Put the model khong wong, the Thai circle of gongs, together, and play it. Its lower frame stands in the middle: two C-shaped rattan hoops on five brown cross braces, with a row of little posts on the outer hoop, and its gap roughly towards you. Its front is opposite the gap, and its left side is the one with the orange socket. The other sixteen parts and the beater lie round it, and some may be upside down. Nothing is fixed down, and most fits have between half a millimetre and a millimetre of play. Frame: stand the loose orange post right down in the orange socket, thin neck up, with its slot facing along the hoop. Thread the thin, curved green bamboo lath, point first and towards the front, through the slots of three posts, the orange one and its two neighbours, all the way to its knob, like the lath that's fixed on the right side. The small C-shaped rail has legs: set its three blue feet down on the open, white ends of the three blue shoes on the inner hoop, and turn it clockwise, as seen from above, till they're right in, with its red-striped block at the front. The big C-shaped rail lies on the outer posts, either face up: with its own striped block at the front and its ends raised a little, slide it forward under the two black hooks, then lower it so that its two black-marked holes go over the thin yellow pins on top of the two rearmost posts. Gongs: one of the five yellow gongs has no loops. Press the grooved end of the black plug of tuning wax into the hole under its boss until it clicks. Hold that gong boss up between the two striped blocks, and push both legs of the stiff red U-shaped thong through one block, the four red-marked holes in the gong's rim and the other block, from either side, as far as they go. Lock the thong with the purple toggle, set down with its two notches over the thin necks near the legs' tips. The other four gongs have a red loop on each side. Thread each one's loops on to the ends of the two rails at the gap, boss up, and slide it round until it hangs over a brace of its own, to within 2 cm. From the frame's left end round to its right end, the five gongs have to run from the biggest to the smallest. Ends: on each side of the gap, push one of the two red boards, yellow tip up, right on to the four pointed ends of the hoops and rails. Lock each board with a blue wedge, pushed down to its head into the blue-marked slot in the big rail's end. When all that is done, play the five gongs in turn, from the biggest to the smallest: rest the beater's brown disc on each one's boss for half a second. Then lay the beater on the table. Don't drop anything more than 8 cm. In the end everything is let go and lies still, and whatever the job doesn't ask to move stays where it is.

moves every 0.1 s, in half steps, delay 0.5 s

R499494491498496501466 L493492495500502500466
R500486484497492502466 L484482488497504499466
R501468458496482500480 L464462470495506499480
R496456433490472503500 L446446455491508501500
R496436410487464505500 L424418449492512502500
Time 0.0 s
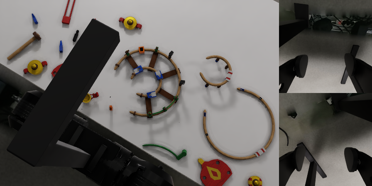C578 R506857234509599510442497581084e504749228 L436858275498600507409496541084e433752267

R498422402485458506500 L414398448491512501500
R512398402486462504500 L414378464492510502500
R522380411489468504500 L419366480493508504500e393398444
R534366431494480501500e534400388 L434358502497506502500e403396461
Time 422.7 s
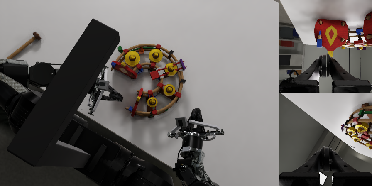C578 R542750291519533592418558496000e557707201 L484769305582553479523504597000e395721310

R434526518524460458500e470548513 L492504562508486525500
R438526520525460460500 L498508548506490518500
R439534519523462461500 L501510530503494510500
R441532523525462460500 L501508518501496506500
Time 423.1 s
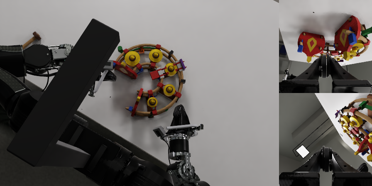C578 R528753294496514599443581486000e552716202 L478769322563578493507504600000e396716316

R448538521521468465500 L502504508
R456540519518472471500 L502500503
R469544514513480479500
R478544510508486486500e474532522
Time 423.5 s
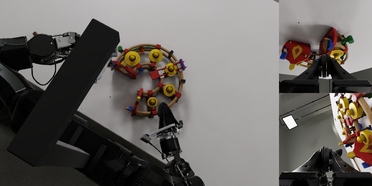C578 R515758298469502595474596489000e547724205 L476771332551586501499500600000e399716319

R487534505505492493500e475524512
R494522506
R498514501
R497506499
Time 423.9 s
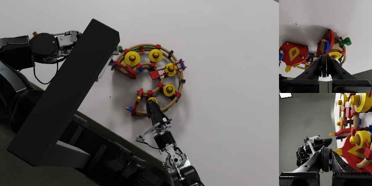C578 R506766300451499587496600499000e544731211 L476772333549587501498500600000e400716320

hold
hold
hold
hold
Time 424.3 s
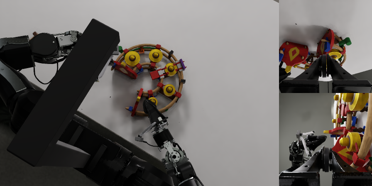C578 R504771302448499585500600501000e541735214 L476772333550587501498500600000e400716320

R493502500 L500510500
R489502502 L501518502
R483502503 L502522499
R480502505 L502524496
R481502504 L501520495
R485500502 L501516495
R489500502 L501510495
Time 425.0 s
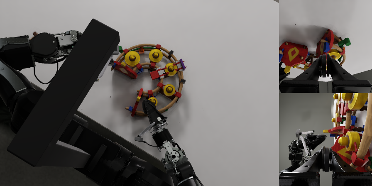C578 R503771302447499585500600502000e540736215 L476773334549587502497499600000e401717320

R491500501 L500506496
R493498500 L499506494
R497500499 L499506494
L499506494
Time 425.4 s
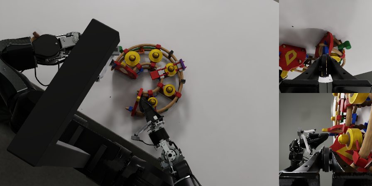C578 R501772303447499585501600501000e538737215 L477776334549587502497499600000e401718319

L499506494
L499506494
L499504494
L499504494
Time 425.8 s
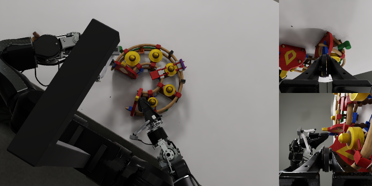C578 R500772303448499585500600501000e538737215 L477776334550587502497499600000e401718319

L499504494
L499504494
L499504494
L499504494
L499504494
L499504494
R510494497 L499490498
R520488495 L501474502500500500500
R540474502501502495535 L475470512504494500535
R556464509501504490535 L450470525509486499535
R576442523499510491524 L407482543513476502524
R590424535499514494506 L381494546513474502505
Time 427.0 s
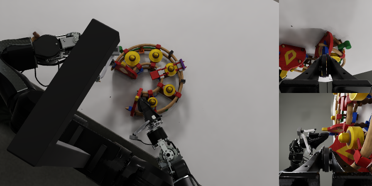C578 R499772303448499585500600502000e539736215 L477776334550587502497499600000e400718319

R586412536493518511500 L363502550513470506500
R578412531486522527500 L360502549513468506500
R542428513479518543500 L359504548513470506500
R516442500472514556500 L358506546514470508500
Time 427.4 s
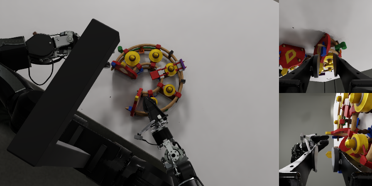C578 R508766304451501587501600499034e543732213 L469772336551586508489497599034e395712317

R485460486472506563500 L358510546512470509500
R469468479475500563500 L361510544511470507500
R459476473475496563500 L366514544512470505500
R451478471477494564500 L371518541512472505500
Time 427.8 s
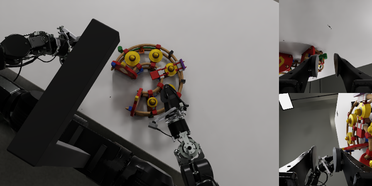C578 R522751310465503593481598489035e550725212 L446773345548584525470489595034e385699311

R447476468480492565500 L387524536510474506500
R446474467480492565500 L402526534509478504500
R449472465483494566500 L432530523504484500500
R452470465486494568500 L450534518504488500500
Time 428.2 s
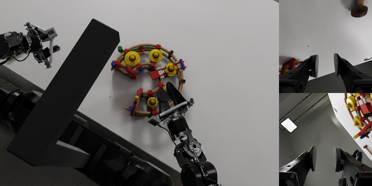C578 R516744307465506593438574472035e552722209 L420776354540582541452481585034e382691309

R462474467489498572500 L478528513503494498500
R469478467488504574500 L491522508503496498500
R480498470485512574500 L502508508
R488514472483520570500 L503500505
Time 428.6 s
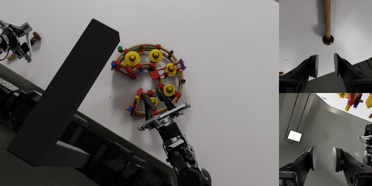C578 R505738301459500591414533462035e551721206 L399781361530581551440475576034e382693308

R498540476479524556500 L503496505
R500560479477526544500 L503496505
R500560484479522528500 L503496505
R496552486483518519500 L503496505
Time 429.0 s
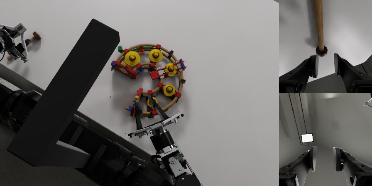C578 R500733295466486593408483464035e546722201 L395786362528580553437474573034e383699308

R499538491488512512500 L503496505
R500526493492508507500 L503496505
R502512496 L502496503
R501506497 L501498502
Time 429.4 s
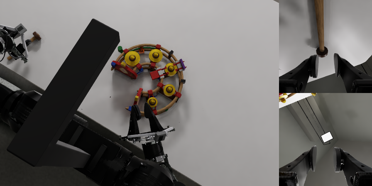C578 R500741292485491598415451483035e539725197 L395786362528580553437474573034e383699308

hold
hold
hold
hold
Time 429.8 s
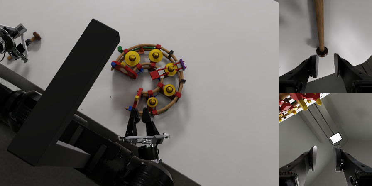C578 R500746291491496600416446490035e535727195 L395786362529580553437474573034e383699308

L502506503
L503516505
L505536504
L507550500
L510546497
L510538497
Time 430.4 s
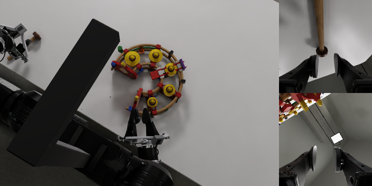C578 R500746290492496600416446491035e535727195 L395786363528580554437474573034e384701308

L505526497
L503520498
L502512496
L502508496
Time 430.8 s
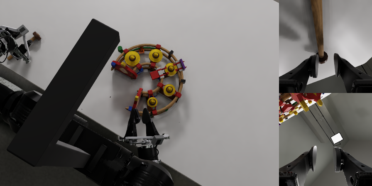C578 R500746290492496600416446491035e535727195 L395793364528579554437473573034e386706308

L502504496497500499466
L501504497498500501466
L501502497498500501481
L501504497497500499488
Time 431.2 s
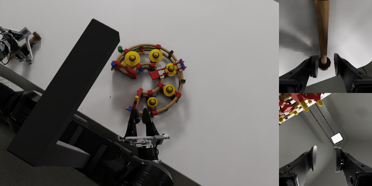C578 R500746290492496600416446491035e535727195 L396796364528579554436473572034e387711308

L499504498498500501488
L501502497500500500488
L502502496
hold
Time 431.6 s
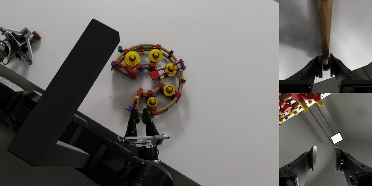C578 R500746290492496600416446491035e535727195 L396796364529579554436474573014e387711308

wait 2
R503500501 L500488500
R503498501 L498476501
R503498501 L500450500
L496426505
L508400502501500495490
L519384496499498491490
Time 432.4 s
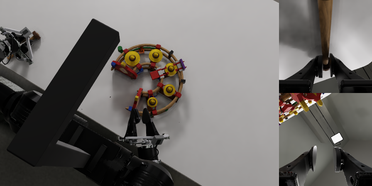C578 R500747290492496600417446491035e535727195 L396796364528579554436473572014e387709308

L541386483498498485490
L558392473495500480490
L578408464491500473490
L587418463492498470490
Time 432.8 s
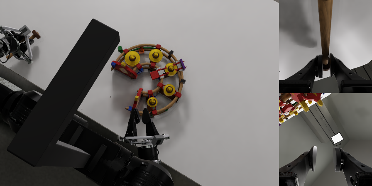C578 R500747290492496600417445491035e535727195 L399786362531580552435477573014e384699308

L593432457491498466490
L596440458491498466490
L599450456491498466490
L605454457490496464490
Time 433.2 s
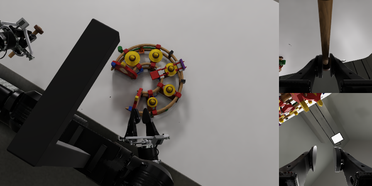C578 R500747290492496600417445491035e535727195 L411766356541577549431491572014e382681308

L607460454489496462490
L609462453490498459490
L612466451487498459490
L612470451487498459490
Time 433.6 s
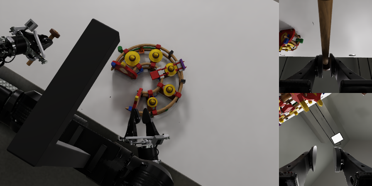C578 R500747290492496600417445491035e535727195 L430756347558568544430513571014e382675307

L615470451489498458490
L615472451489496458490
L615474447486496457490
L613480443484496456490
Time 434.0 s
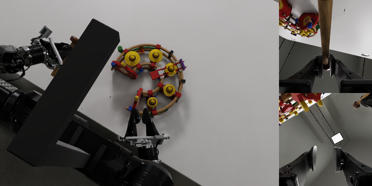C578 R500747290492496600417445491035e535727195 L450750337572556541434536566014e382680307

L612482446484498456490
L611480449486498457490e554652457
L597482455489496462490e558636445
L582486462487494466490
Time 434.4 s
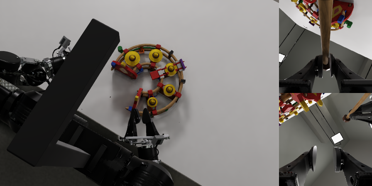C578 R500747290492496600417445491035e535727195 L472745328583539540444556561014e384698308

L565494469488496475490
L555494475492498479490
L536492486495498484490e533544462
L524494493498498489490e523532464
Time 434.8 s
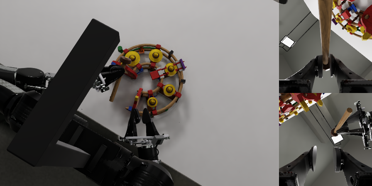C578 R500747290492496600417445491035e535727195 L492742318591518538461574556014e392722303

L509496499499496494490
hold
L499496505
L499496505
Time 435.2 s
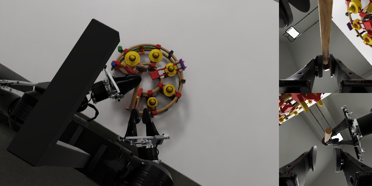C578 R500747290492496600417445491035e535727195 L503742312592509538471581551014e400736296

L499498505
hold
hold
hold
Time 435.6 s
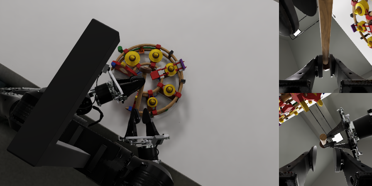C578 R500747290492496600417445491035e535727195 L504742311592508539472583549014e403739293

hold
R501500509500502496500
R500498521499504491500
R497494539498506489500
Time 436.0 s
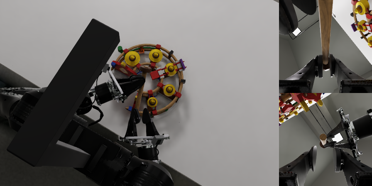C578 R500747290492496600417445491035e534727195 L504741312592507539473582549014e403739293

R496486556500506488500
R497484562503504494500
R499486561505502497500
R498490545
R501492530
R500496516
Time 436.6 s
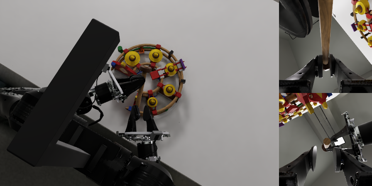C578 R500748296495502600412452497035e533730198 L504741312592507539473582549014e403739293

R501498509
R500500504501500502465
R499500503501500502465
R499500503500500500480
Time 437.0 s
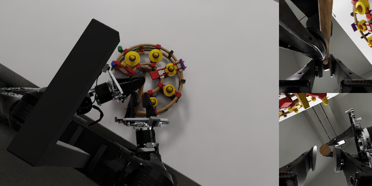C578 R500746304496500600412453496035e531735204 L504741312592507539473582550014e403739293

R498498504502500499488
R499498503502500499488
R499498503500500500488
hold
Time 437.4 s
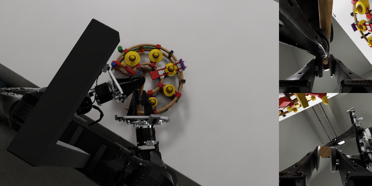C578 R500747305496500600412453496013e531736205 L504741312592507539473582550014e403739293

hold
hold
hold
L501500497500500500522
